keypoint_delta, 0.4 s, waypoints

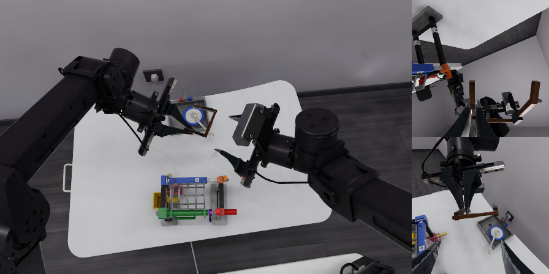R 45 508 208, -83 38 42, 40 -13 91, 73. L -36 528 226, 84 51 -20, 38 -29 88, 5. Camera 743, 0 93 37, 100 0 0

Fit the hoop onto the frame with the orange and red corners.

R483494506501498513497468508 L500500500498502496502499504
